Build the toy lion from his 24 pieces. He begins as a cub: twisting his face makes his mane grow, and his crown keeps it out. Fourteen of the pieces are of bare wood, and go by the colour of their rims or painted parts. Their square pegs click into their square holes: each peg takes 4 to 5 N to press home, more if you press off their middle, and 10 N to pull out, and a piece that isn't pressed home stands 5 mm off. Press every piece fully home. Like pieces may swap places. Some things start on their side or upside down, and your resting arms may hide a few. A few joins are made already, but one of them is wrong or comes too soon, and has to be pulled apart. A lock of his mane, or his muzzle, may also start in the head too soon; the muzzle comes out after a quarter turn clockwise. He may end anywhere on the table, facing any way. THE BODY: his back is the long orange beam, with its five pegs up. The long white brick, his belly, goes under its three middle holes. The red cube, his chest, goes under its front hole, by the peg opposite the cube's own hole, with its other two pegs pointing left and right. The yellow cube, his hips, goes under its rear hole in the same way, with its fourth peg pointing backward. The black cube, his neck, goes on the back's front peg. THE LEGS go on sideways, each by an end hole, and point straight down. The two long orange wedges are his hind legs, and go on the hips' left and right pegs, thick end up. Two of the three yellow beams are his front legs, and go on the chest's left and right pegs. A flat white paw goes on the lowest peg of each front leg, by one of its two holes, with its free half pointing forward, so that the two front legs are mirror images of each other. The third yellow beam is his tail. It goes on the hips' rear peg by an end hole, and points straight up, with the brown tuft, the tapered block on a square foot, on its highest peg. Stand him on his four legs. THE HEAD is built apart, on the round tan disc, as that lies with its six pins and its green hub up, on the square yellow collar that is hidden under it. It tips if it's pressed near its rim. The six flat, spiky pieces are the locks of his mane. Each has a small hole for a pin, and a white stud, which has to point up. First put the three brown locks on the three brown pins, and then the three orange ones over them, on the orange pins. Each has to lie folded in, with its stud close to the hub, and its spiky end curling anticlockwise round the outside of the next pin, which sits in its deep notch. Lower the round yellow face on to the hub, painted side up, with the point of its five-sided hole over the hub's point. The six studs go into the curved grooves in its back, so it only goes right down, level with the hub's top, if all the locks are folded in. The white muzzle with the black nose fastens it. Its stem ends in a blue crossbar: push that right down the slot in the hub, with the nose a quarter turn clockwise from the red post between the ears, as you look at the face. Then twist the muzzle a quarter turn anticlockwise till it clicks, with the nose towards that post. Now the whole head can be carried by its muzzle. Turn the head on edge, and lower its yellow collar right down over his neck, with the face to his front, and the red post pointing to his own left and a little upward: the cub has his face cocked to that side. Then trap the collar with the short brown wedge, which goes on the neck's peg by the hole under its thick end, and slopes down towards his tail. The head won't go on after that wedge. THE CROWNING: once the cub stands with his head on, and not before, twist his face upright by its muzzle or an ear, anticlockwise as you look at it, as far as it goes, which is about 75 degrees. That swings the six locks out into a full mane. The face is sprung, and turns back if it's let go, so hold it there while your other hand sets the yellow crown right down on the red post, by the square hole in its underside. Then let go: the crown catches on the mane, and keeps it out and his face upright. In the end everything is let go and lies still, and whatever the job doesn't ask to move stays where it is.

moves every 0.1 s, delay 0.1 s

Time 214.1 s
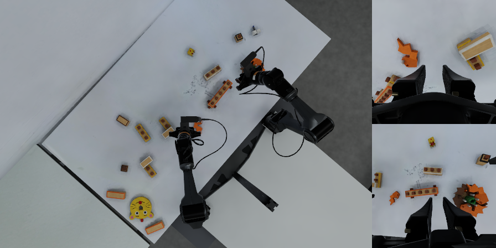C587 R554800316465593513570517569024 L492819261505593535400507497031

R464511479491497492500 L464482474502489500500
R465511478492497491500 L465483472502489500500
R477507486495499493500 L476487480502492499500
R478507484496499493500 L478488478502492499500
R476509480496499493500 L476487475502491500500
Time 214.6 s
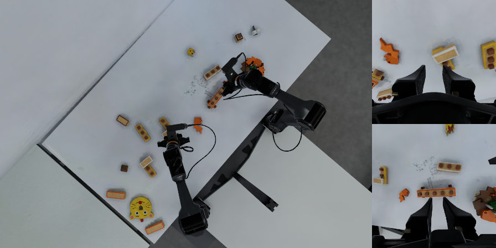C587 R541804308473596501569519570024 L479814252500592538402507483031

R471511474496498492500 L472485471502490500500
R480509482497499493500 L478488478502492500500
R481509481498499493500 L480488476502492500500
R480510477499498492500 L480488472502491500500
R475512471499498491500 L476486466503489501500
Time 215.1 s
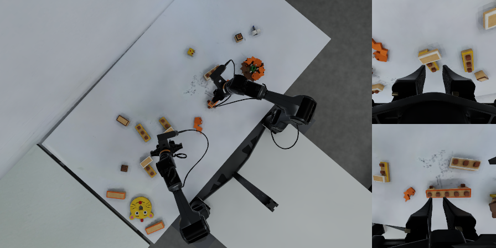C587 R531808299481598495568517571024 L470810243495591541404508472031

R483509479499499493500 L482489475502492501500
R485509478500499494500 L484489473502491501500
R484510474501499493500 L483488469503490501500
R480513468501499492500 L480487463503488501500
R486510477501500494500 L486490473502491500500
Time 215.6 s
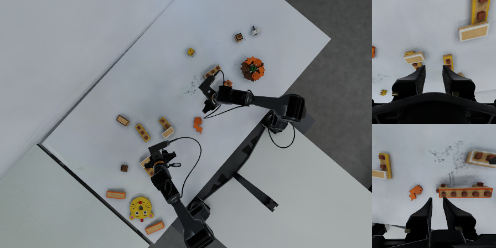C587 R522813286491599493567511573024 L462805230487589543410507458031

R489510476502499494500 L488490471502491500500
R488511472503499494500 L488490466503489501500
R486513467503499493500 L486489460503487502500
R488517469503499494500 L487489457503486502500
R491519473504499495500 L489489456503486502500
